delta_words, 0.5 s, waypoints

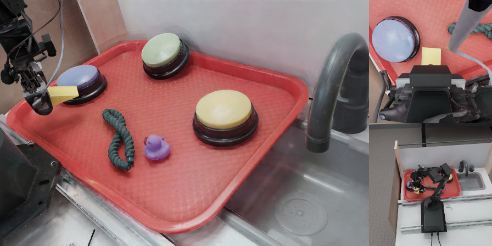R -258 235 400, 0 100 2, 43 2 -90, 30. Camera 302, -11 63 77, 98 18 0

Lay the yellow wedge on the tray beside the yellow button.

R right 127 down 5 near 9 cw 2 close 12
